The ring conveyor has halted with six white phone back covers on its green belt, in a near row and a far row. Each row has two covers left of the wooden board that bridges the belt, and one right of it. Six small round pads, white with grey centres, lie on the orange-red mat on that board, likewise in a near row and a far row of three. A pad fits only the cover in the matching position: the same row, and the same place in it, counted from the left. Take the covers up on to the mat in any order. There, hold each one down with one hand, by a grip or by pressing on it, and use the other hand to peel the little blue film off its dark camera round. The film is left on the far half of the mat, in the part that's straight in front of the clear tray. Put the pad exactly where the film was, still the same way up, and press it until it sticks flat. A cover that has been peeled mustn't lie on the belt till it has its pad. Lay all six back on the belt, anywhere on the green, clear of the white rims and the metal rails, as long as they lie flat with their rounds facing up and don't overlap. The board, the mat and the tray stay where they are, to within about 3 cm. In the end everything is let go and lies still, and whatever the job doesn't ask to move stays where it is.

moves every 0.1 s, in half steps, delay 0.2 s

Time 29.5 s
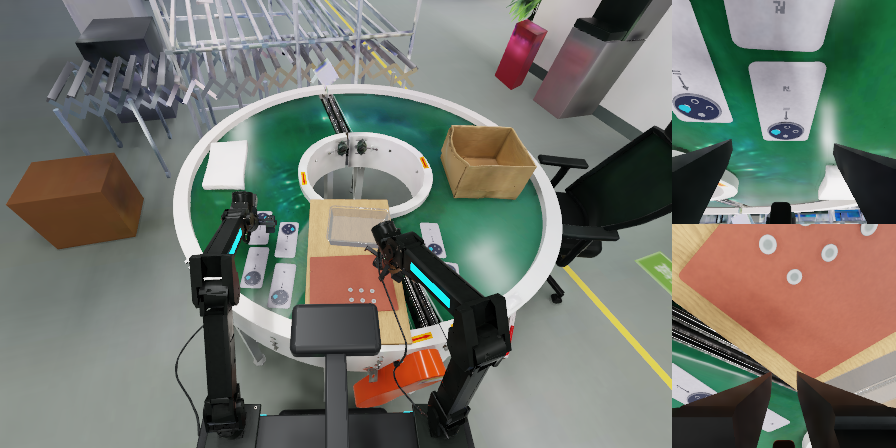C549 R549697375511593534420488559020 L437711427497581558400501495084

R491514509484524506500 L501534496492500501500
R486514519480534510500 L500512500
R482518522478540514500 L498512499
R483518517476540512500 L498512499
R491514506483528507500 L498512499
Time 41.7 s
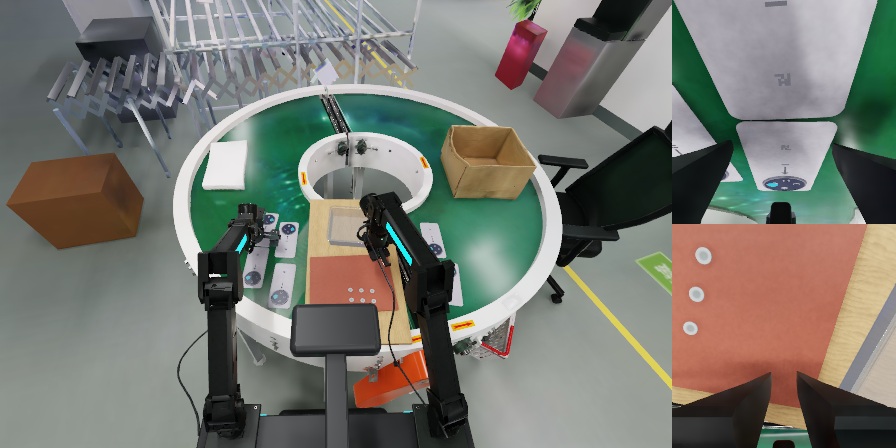C549 R538702390500600501472499596020 L440727425503586552400500507082

L500506497
L501506496
L501506496
L500504497
L500504497
L501504496
L501504496
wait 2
L501502498500502500476
L501502498500502500476
L498502499500500500485
L498500499500500500485
L498480499500500500485
L498460499
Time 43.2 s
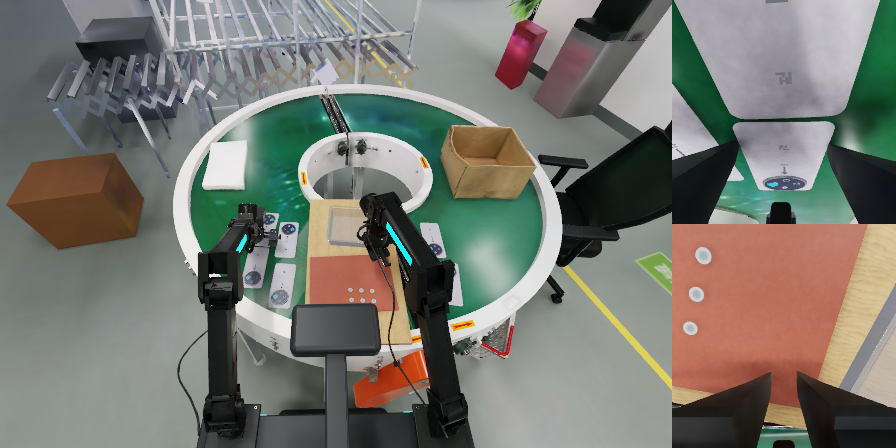C549 R538702390500600501472499596020 L441727425504585552400500507074

L507438490499510502490
L515416489502518501490
L521400495507526500490
L518426503508518499490
L527442490507518497490
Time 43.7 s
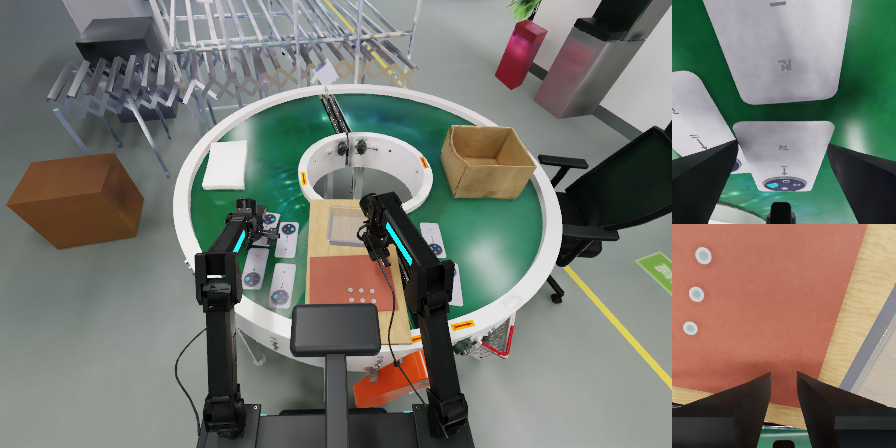C549 R538702390500600501472499596020 L442719422506588548401499514074

L539442476504522498490
L551424473507526497490
L538436488510520497490
L539448484508520499490
L545452471506522499490
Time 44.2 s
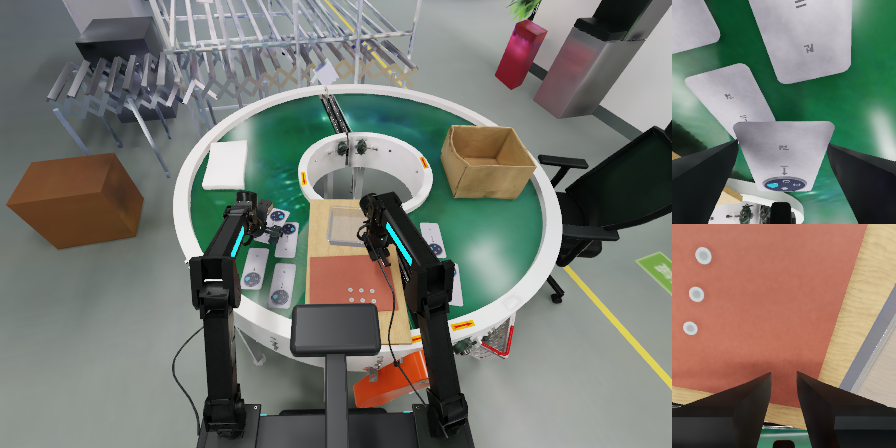C549 R538702390500600501472499596020 L449708416514588546404500529074

L559442466507526497490
L546448481510520497490
L542458479508518496490
L548462468507520497490
L562454461508526496490
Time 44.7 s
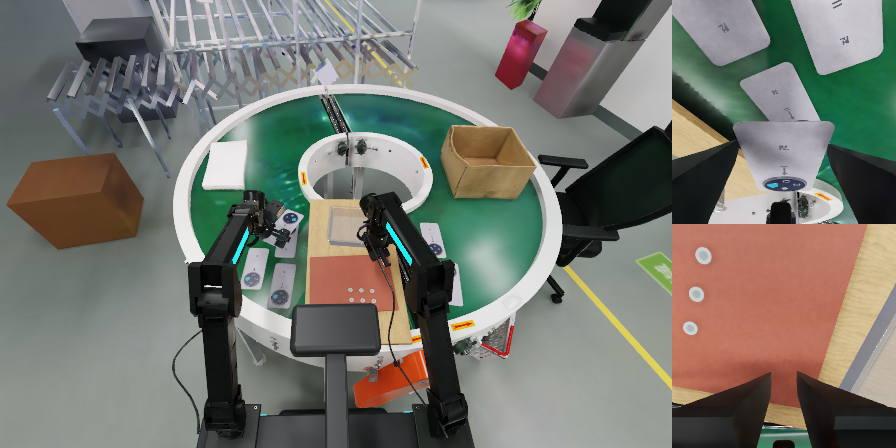C549 R538702390500600501472499596020 L458702408520588542410500543074

L548458478510520497490
L546464477508520496490
L552470469507522497490
L566466459508526496490
L547466475509518494490
